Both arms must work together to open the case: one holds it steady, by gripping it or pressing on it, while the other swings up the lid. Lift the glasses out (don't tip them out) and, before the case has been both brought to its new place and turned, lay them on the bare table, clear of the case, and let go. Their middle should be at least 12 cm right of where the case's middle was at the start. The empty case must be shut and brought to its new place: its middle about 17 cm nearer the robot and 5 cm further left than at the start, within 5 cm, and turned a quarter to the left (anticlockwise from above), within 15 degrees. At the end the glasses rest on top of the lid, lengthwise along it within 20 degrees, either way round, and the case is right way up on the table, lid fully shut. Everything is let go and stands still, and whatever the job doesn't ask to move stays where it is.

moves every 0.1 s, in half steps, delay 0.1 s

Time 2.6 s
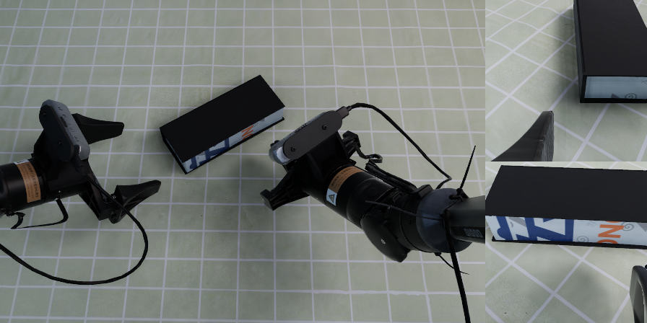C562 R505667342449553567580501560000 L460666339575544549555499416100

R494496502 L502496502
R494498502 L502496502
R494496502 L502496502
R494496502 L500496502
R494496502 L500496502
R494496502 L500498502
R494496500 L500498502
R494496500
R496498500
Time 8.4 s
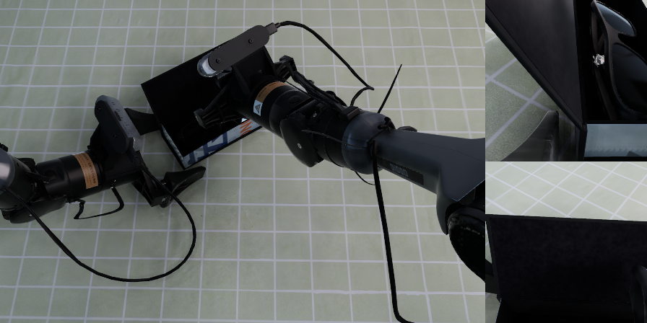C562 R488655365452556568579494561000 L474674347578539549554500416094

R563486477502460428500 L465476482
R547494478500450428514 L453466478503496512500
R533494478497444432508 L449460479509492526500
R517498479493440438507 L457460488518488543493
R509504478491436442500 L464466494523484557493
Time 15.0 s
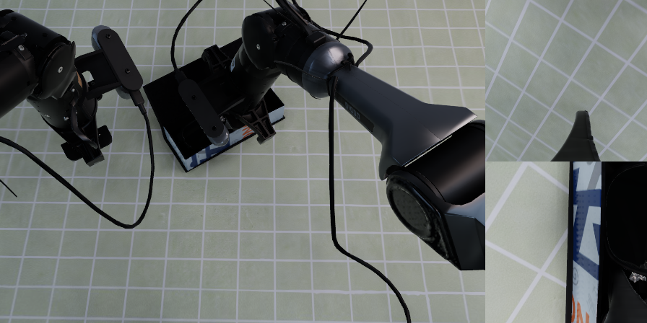C562 R486674357469594515447470579027 L444653343491596527548528417061

R504518504498500498475 L500498500500494498500
R504518504498502498475 L498500500498494498500
R504518502 L498500500498492496500
R504518502 L498498500500492496500
R504512504 L498498500500494496500
R504506502 L498498500500494498500
R504500502 L498498500500494498500
R504496504 L498498500500494496500
R504496504 L498498500498492496500
R504498506 L498498500498494496500
R502498508 L498498500500494498500
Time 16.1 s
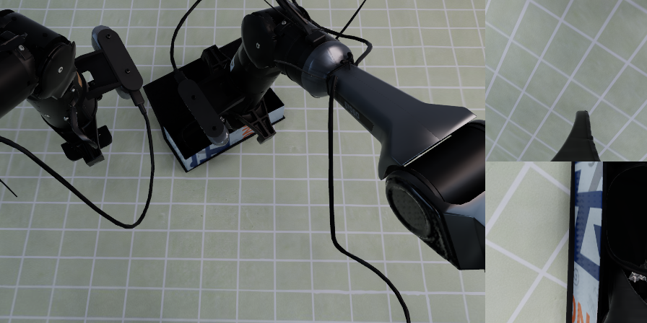C562 R486674356470594513446472579026 L444653343491596527548528417061

R502498508 L498498500500494498500
R502498508 L498498500500494496500
R502498508 L498498500500494496500
R502498508 L498498500500494496500
R502498508 L500498500500494498500
R502498506 L500498500500494498500
R504500506 L498498500500494496500
R504500504 L498498500498492496500
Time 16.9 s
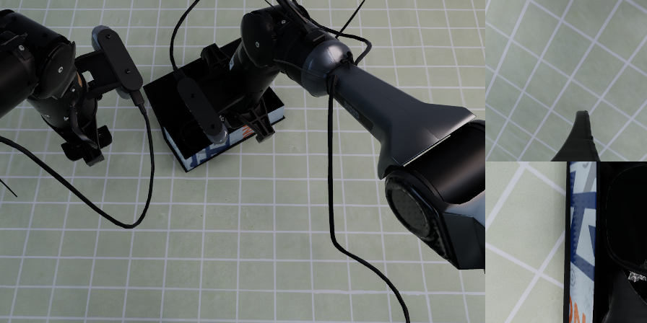C562 R486673357469594514447471580026 L444653343491596527548528417061

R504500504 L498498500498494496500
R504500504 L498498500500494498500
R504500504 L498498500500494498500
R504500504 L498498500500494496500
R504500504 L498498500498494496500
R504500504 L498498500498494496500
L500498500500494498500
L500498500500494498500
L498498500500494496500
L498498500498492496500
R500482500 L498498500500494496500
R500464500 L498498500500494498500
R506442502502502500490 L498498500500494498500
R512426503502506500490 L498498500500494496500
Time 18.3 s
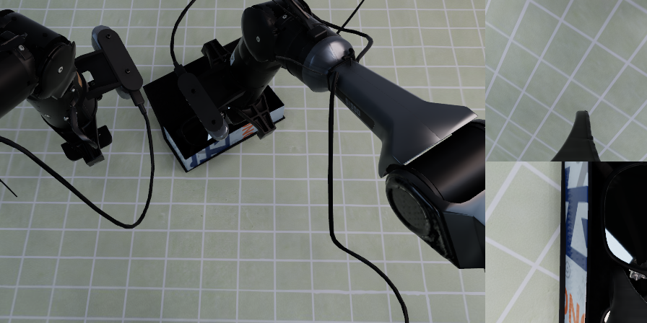C562 R486669358470594514447471580009 L444653343491596527548528417061

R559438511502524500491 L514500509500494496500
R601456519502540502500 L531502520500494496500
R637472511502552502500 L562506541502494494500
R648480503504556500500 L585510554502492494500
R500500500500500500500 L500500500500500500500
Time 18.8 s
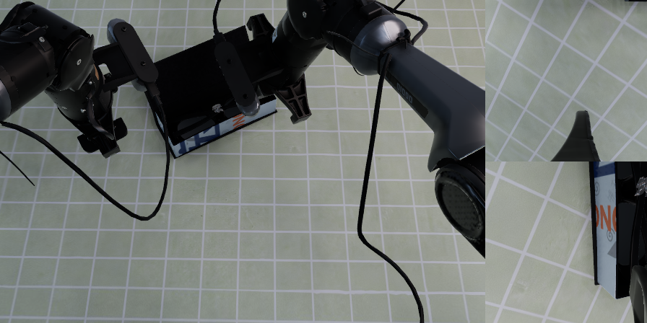C562 R506661359475595520469472591000 L452655348493596528548528417061

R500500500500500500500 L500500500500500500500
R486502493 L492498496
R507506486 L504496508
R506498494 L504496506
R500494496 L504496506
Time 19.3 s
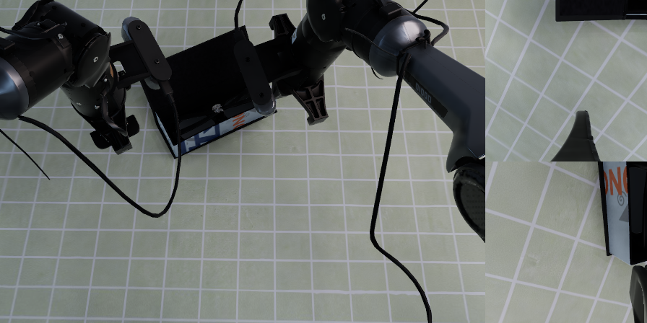C562 R507662359477595520468473591000 L451655348492596527546528416061

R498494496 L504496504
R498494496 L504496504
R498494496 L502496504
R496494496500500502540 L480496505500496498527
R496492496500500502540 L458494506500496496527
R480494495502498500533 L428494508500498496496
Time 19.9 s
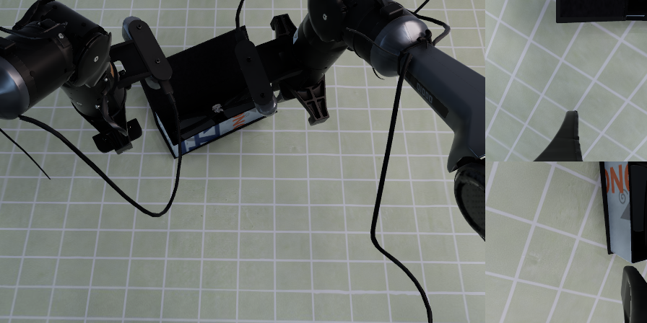C562 R507662359477595520468473591031 L450655348492596527545528415086

R464494494502496498513 L406492507500498496482
R439498491504492494500 L418492502500498494481
R421504486503488490500 L438492501500498494491
R415510482503488486494 L468494500500496494500
R417510484503488486494 L488496501502496496500
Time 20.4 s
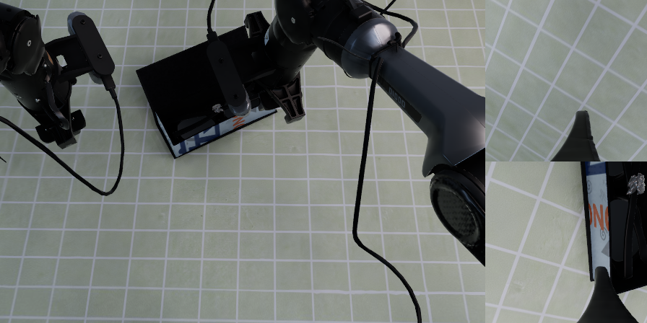C562 R495661359479595522463471588041 L434654349493596526545527415061

R435508485503490488495 L498496500502494496500
R453506488501494490500 L500496498502494496500
R476504493502496494500 L500496498502494496500
R490504497 L500496500502494496500
R496504498 L500496500502494496500
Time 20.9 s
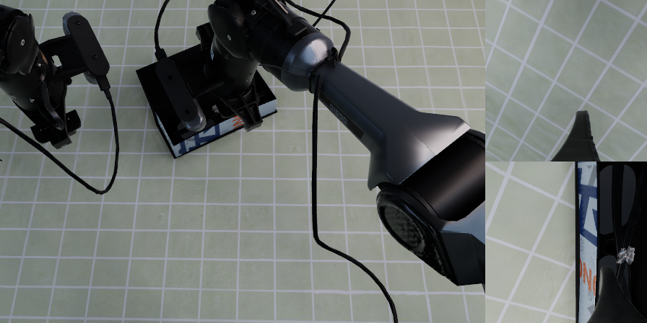C562 R486662357484596523457473586037 L434655349493596526544527414061

R496502496 L500494500502494496500
R496502496 L500494500502494496500
R496502496 L500496500502494496500
R496502496 L500496500502494496500
R496502496 L500496500500494496500
R496502496 L500496500500494496500
R496502496 L500496498500494496500
R498502498 L500496498502494496500
L500496500502494496500
L500496498500494496500
L500494500500494496500
L500494500502494496500
L500494500502494496500
L500494500500494496500
L500494500500494496500
L500494500502494496500
L500494500502494496500
L500494500500494496500
L500494500500494496500
L500494500502494496500
L500494500502494496500
L500494500500494496500
R496512502496500498494 L500494500500494496500
R494522506492500496494 L500494500502494496500
R494528506490500495493 L500494500502494496500
R496524502488500495495 L500494500500494496500
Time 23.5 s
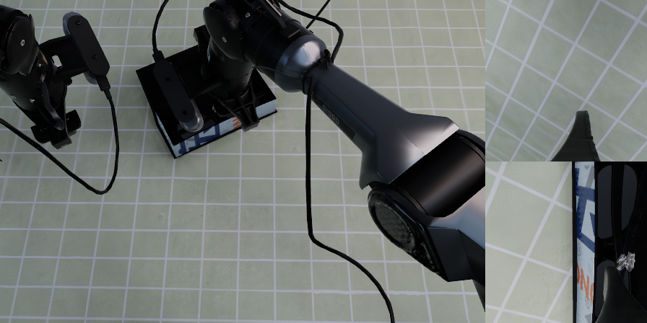C562 R485666358486597521456475586030 L434655349493596527544527414061

R498512500490500497500 L500494500500494496500
R498500500494500498500 L500494500502494496500
R496494498 L500494500502494496500
R496492498 L500494500500494496500
R498494498 L500494500500494496500
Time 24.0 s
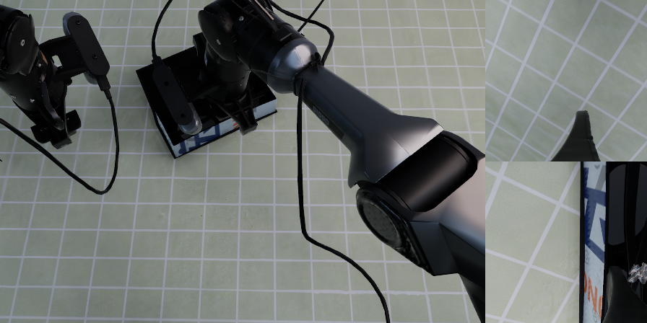C562 R485668358487597519456477587027 L434655349493596527544527414061

R498496498 L500494500502494496500
L500494500502494496500
L500494500500494496500
L500494500500494496500
L500494500502494496500
L500494500502494496500
L500496500500494496500
L500496500500494496500
L500494500502494496500
L500494500502494496500
L500494500500494496500
L500494500500494496500
L500494500502494496500
L500494500502494496500
L500494500500494496500
L500496500500494496500
L500494500502494496500
L500494500502494496500
L500494500500494496500
L500494500500494496500
R500506500502500506500 L500494500502494496500
R500512502506498510500 L500496500502494496500
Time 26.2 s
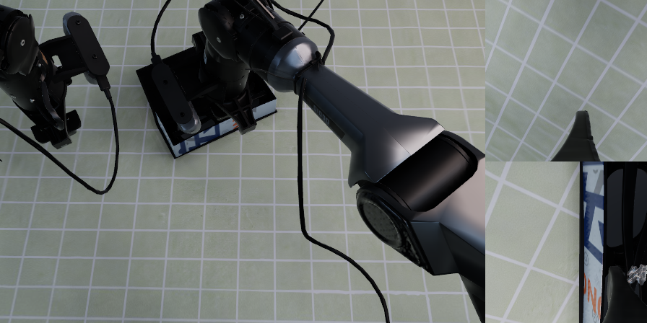C562 R485668357487598518456478587027 L434655349493596527544527414061

R500512502507498512500 L500494500500494496500
R496510506506498510500 L500494500500494496500
R494512504504500506500 L500494500502494496500
R494510504 L500494500502494496500
R494512504 L500494500500494496500
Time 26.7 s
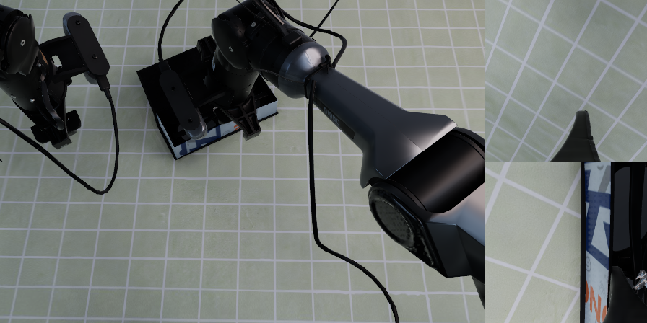C562 R485670358482596520456473586027 L434655349493596527544527414061

R494516504 L500496500500494496500
R494518504 L500494500502494496500
R494522502 L500494500502494496500
R494526502 L500494500502494496500
R494522502 L500494500500494496500
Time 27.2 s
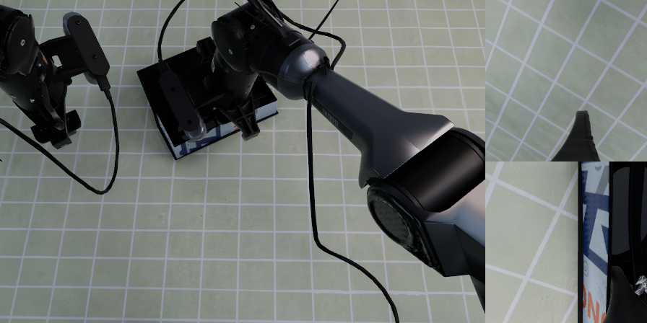C562 R485672359481596521457473586027 L434655349493596527544527414061

R496518500 L500494500500494496500
R496516500 L500496500500494496500
R498514498 L500496500502496496500
R498514498 L500494500502496496500
R498514498 L500496500500496496500
R498514498
R498512498
R498512498
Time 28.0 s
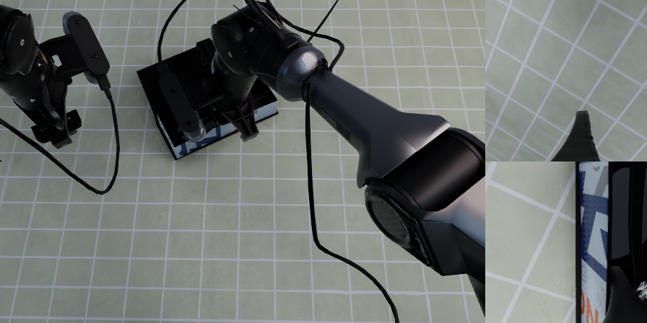C562 R484673359481596522457472586027 L434654349494596527545527415061

R498510496
R500508496
R500508496
R500508496
R500508496
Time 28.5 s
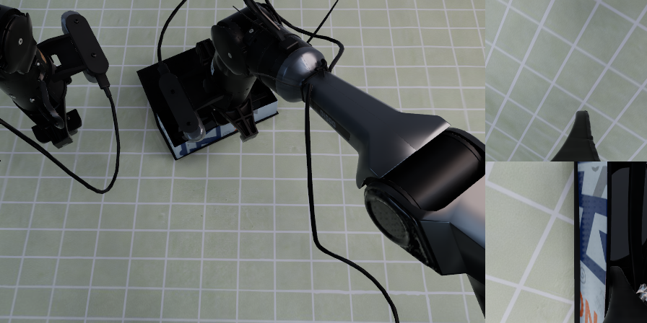C562 R484673360481596522457472586027 L435654349495596526546526415061

R500508496
R500508496
R500506496
R500506496
R500504496
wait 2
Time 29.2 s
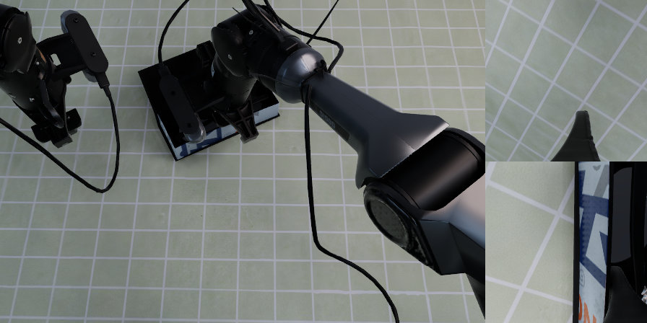C562 R485674359481596521457472586027 L434654349495596526546526415061

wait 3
R500500498
R502500496500500500495
R502500496500500500495
R502500498500500500494
R502498498500500500495
R502498498500500500494
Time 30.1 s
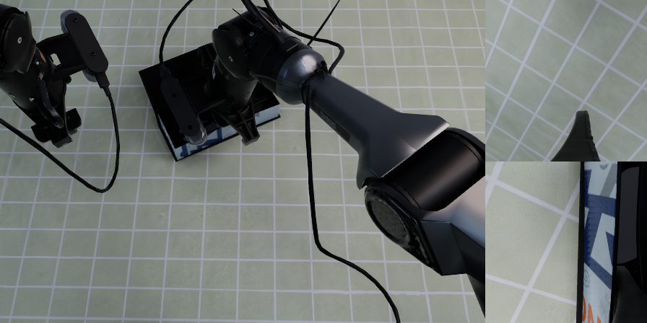C562 R485675359481596521457473586020 L434654349495596526546526415061

R502498498500500500494
R502500498500500500494
R502500498500500500494
R502502498500500500495
R502504496500500498495
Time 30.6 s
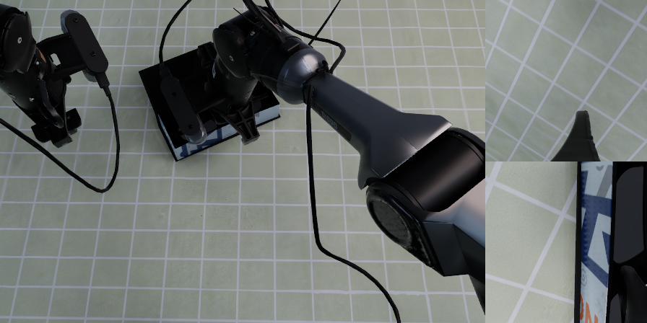C562 R485674359480596522457472586012 L434654349495596526546526415061

R504506496500500498495
R504506496498500498495
R506510494498500496495
R506510494496500496495
R506510494496500496495
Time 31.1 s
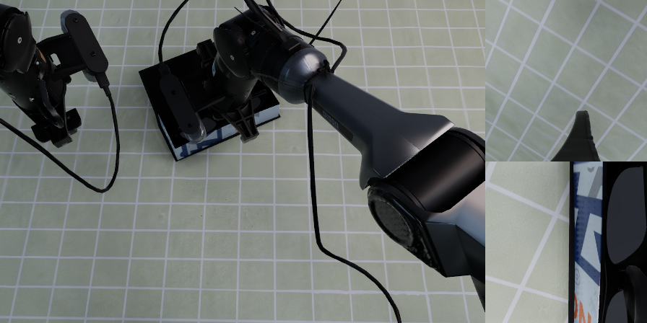C562 R484673359480595523457470585007 L434654349495596526546526415061

R506510494496498496507
R506510494
R506510494
R504510494
R504510494
R504510494
R506504494
R506498494
R506492494
R506486494
R504488496
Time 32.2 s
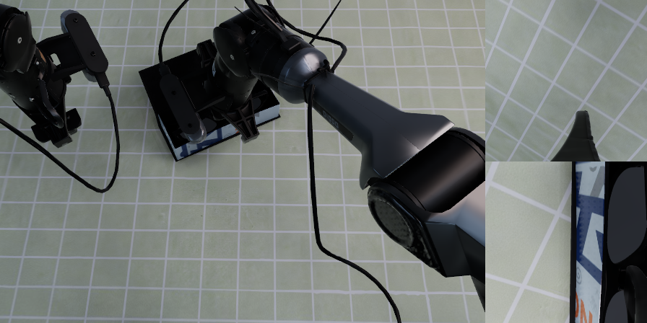C562 R485673359480596521457472586007 L434654349495596526546526415061

R502488498
R498488502
R498488502
R498488502
R498490504
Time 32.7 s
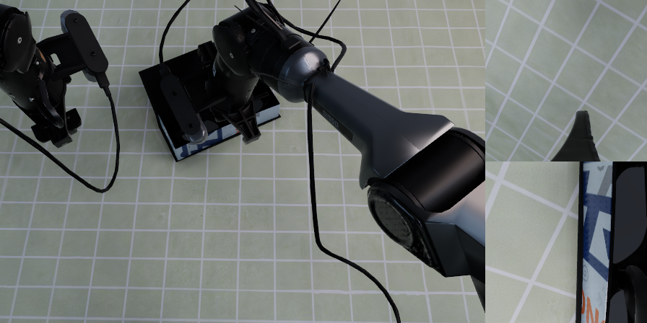C562 R485673358481596520456474586007 L434654349495596526546526415061

R498488504
R498488502
R498490502
R498488502
R498488502
R498490502
R498488504
R498488504
R498488502
R496488502
R496488502
R498490504
R498488504
R498488504
R498490502
R498488502
R498488502
R498490502
R498490504
R498480504
R498472504
R496462506504500502500
R494452506506500504500
R496442508512500505500
R496430508516500509500
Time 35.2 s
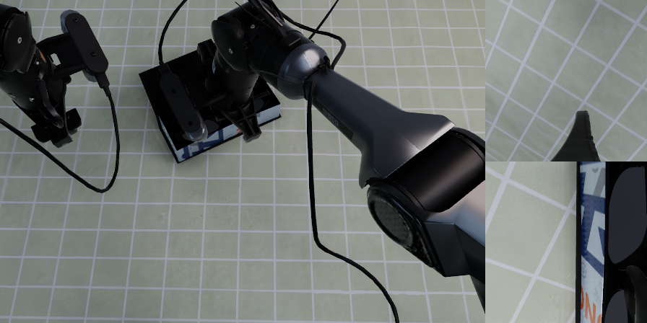C562 R486671357482596519456475586007 L434654349495596526546526415061

R498428508518500509500
R497434510518500509500
R495450510514500507500
R497464512510502505500
R499470512510502503500
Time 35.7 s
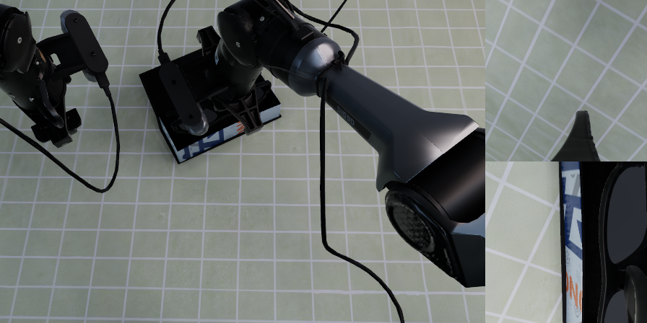C562 R485663357478595524457469585007 L434654349495596526546526415061

R499472510508502504500
R499472510508500504500
R497472512508500504500
R497472512508500504500
R497472512510500503500
R497472510510500501500
R497472510508500504500
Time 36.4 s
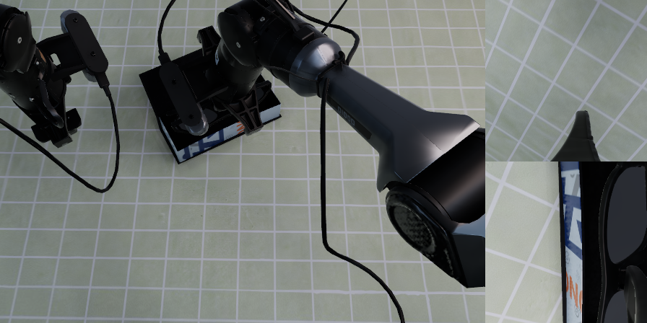C562 R485664357478595524457468585007 L434654349495596526546526415061

R499470510508500504500
R499470512508500504500
R499472512508500504500
R499472510508500502500
R497472510508500502500
R497472510508500504500
R499470510508500504500
R499472512508500504500
R499472510508500504500
R497472510508500504500
R497472510508500502500
R497470510508500502500
R497470512508500504500
R499472512508500504500
R499472510508500504500
R499472510508500502500
R512466509508502502500
R528458507508502504500
R560458505510510503500 L520502509
R586460508512518503500 L541502518
R605464509514528503500 L576508536502500498500
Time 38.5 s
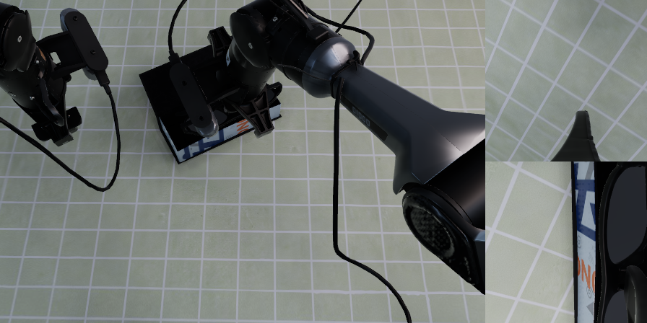C562 R493662355480595525460469586007 L436653351495596527548526416061

R611468508514532503500 L602516547
R614474504516540503500 L623522558500504498500
R614478500516544503500 L633522561500504498500
R614488494518550503500 L629522558
R614494488518554503500 L621520552500502498500
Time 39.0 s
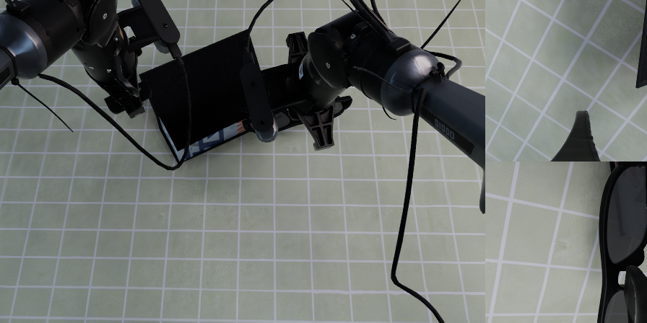C562 R516661352488594533484465592007 L460656363498596529547526416061

R613498482520558501500 L592514533500502500479
R613500480520562501500 L567508517500502500479
R603504483520556503500 L542504494502502504470
R593510487518552503500 L527502481506500508480
R566514497516534503500 L521502473510500509478
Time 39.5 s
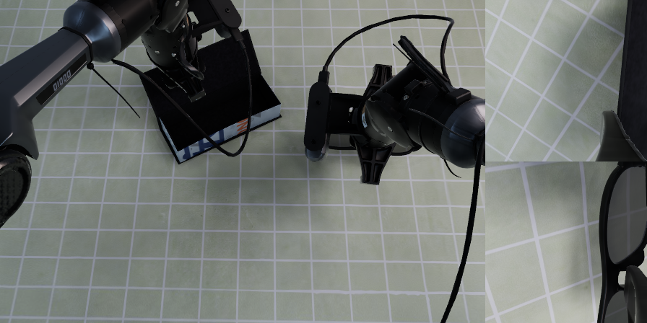C562 R539667345506591541521459589007 L474657367498595530548527417022

R544518504514522503500 L520500467515502511487
R524516509512508503500 L524506465527502515493
R515516511510502503500 L524514461535504522500
R509518512508500502500 L526526457531502520504
R507522512506498502500 L528538453523502517500
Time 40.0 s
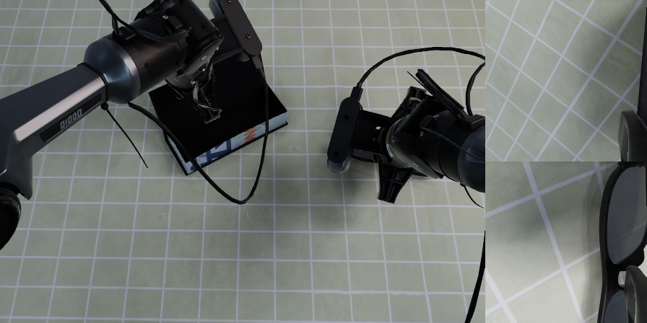C562 R545673344509589544530455585007 L477654361488586549544549424010

R505512512 L531550446500504504523
R503502512 L531546446484504493521
R502500506 L532542452471504485533
R502500504 L532542450465504482523
R504500506502500500524 L532544450461506480533
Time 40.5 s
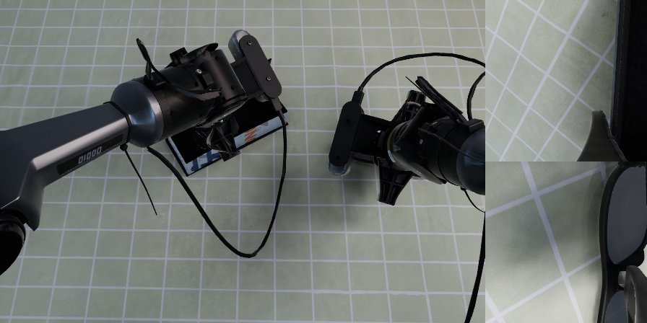C562 R545674344508589545529454584012 L484663349493592538546537419060

R502500506502500498524 L530544454461504480523
R502498506502500500514 L524542461465504482529
L520540463469504486519
R502488496 L507524482478504491510
R499474490 L494508498484504495500
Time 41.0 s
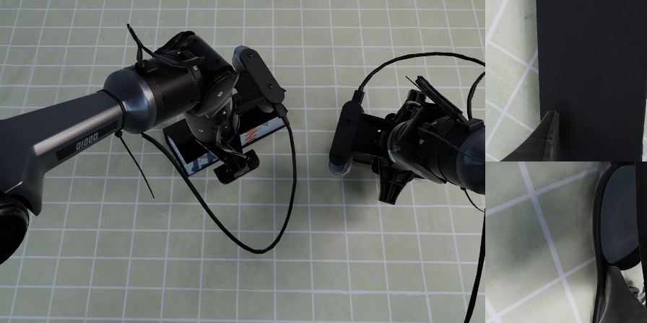C562 R545674345508588546529454584030 L487668344505598521550516415095

R499462482496496504500 L479490519486504495500
R499452480492492508500 L468478536486504491500
R497458486489486521500 L460480546486504491500
R502464496487484529500 L458488548485504489500
R504468504494482536500 L466500536488506493505
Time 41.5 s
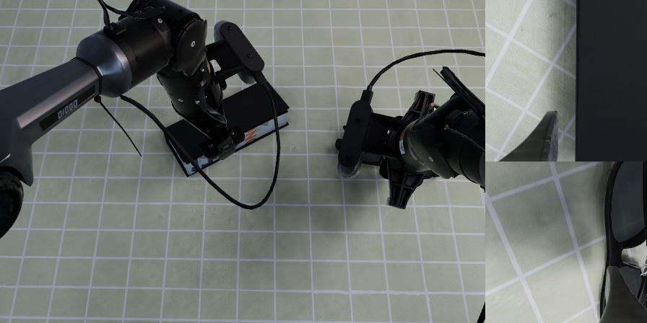C562 R546670340499593537529465589030 L481663352512599512551505414095

R506468506500480540500 L475506525490506495505
R506470508508482538500 L487508511494506498500
R508474504510486534500 L498508500496506498500
R504480504509492522500 L502508496
R500482504506496510500 L504508498
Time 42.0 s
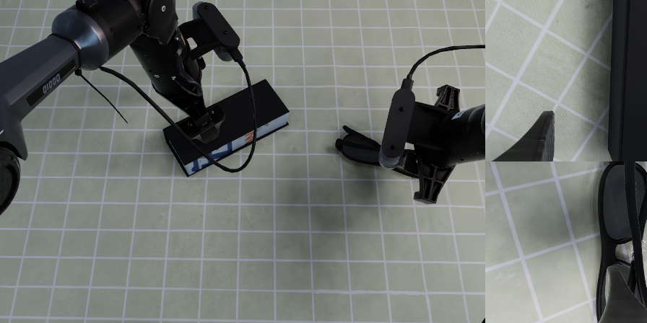C562 R548667340473589536529472592030 L478663355515598509550500413099

R498484504506498504500 L502508498
R500486504 L502508496
R502486504 L502508498
R502486504 L502508498
R502486504 L502508498
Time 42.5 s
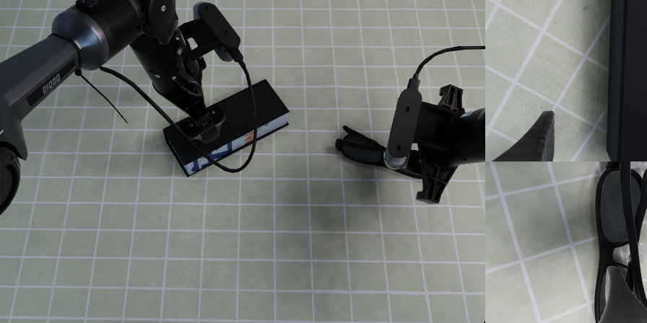C562 R547666340471589536528472592030 L478663355515598509550500413099

R502486504 L502508498
R502486504 L502508498
R502486504 L502508498
R502486504 L500504498
R502490504
R502494504
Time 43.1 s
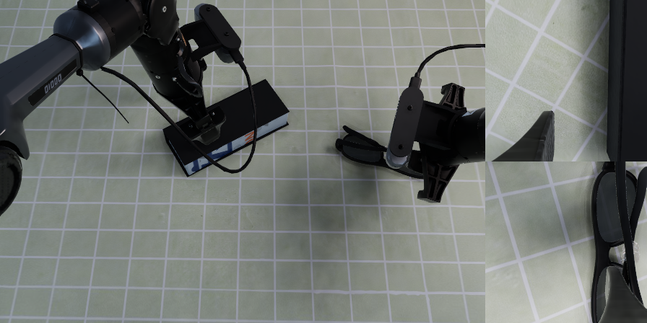C562 R548665340471588538528470591030 L478664355515598508549500413099

hold
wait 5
L507504486498496502500
L517506473498492502500
L518518469498492500500
L518524469500494500500
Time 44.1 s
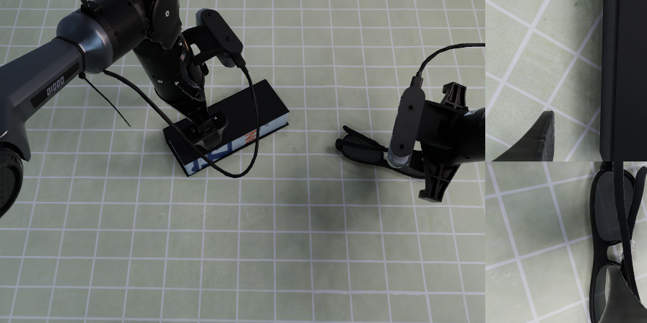C562 R548665340471588538528470591030 L479666351514599505551497414099

L513528485504496500495
L510532496506496500495
L506530502506498500495
L504532504
L504522504502500500460
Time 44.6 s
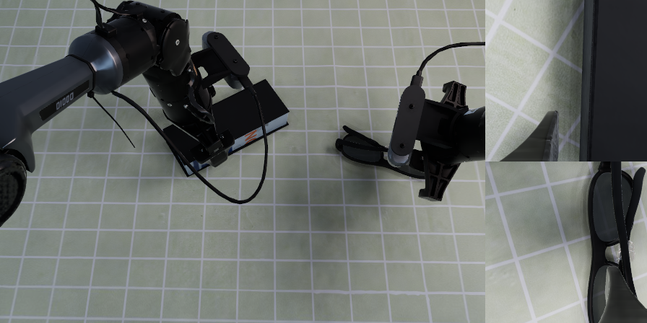C562 R548665340471588538528470591030 L480672349514599507552498415093

L504514502502500500460
L502506500502500500473
L502502502502500500487
L504502502502500500487
L504502502502500500487
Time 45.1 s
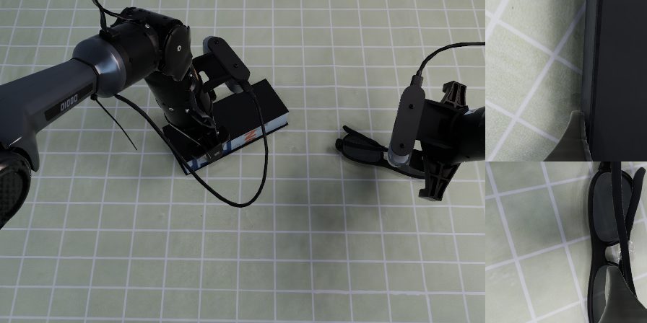C562 R548665340471588538528470591030 L480673349514599507553498415066

L504502502
L504502502
L502490494502484500490
L501478486502470500490
L502472470502450500490
L500468458502438500490
L501472448504430500490
L501480440504426500490
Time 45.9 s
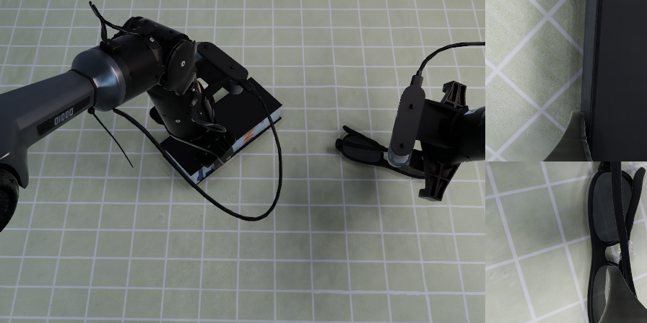C562 R548665340471588538528470591030 L480670342510599509576499436066

L501486436504424500490
L501488436504424500490
L501488438506424498490
L501488436506424498490
R490512499506502498500 L501488436506424498490
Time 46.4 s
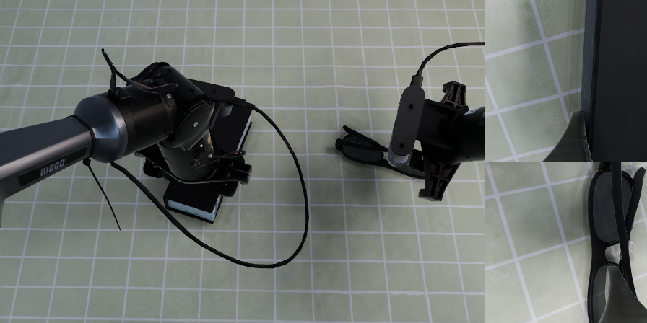C562 R548665340471588538528470591030 L480669327500599513598502482066

R482526499514504495500 L499490436504424498490
R480534501514506495500 L497490434504424500490
R482536507514504495500 L495492432502424500490
R489534511508504496500 L493494432502428502490
R493538510 L491496436502432502490
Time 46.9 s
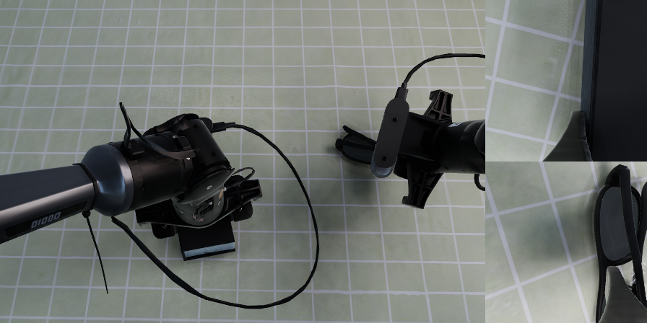C562 R544669342473585546529462588030 L482669314494599514594501534066

R494538508 L491508450502448502490
R494538506 L492518464502464502490
R498528504 L493524478502480502490
R500518502 L496526490502492502490
R500510502500498500495 L498518496
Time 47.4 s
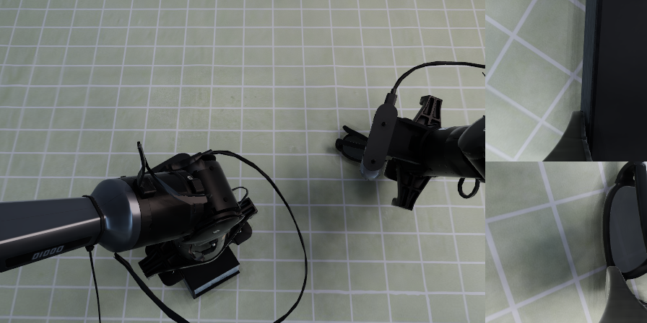C562 R543673343474585546531462588030 L481672306489599512583503556066

R500510500500498500495 L498510500
R498510500500498500494 L498504500
R498510498500498498495 L496504500
R500510498 L496504500
R500510498 L496504500
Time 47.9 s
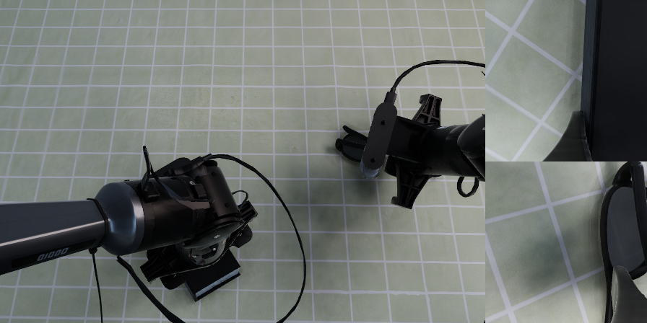C562 R543673343474585546531462587022 L481673306489599512583503556066

R500510498 L496504500
R498510498 L496504500
R498510498500498500495 L496504500502500502525
R500510498500498500495 L496504500502500502525
R500508498 L498502500500500500517
R500506498
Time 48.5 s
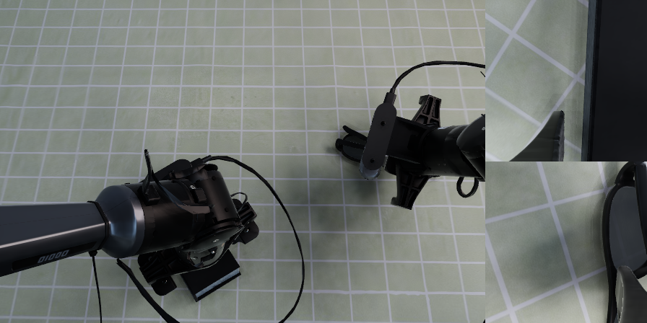C562 R543674343474585545530463588017 L481673306489598513583502556089

R500506498
R500506498
R500506498
R498506498500498500495 L500480500500500500505
R500506500500498500495 L500462500500498500505
R500506500500500500495 L484434507500500496508
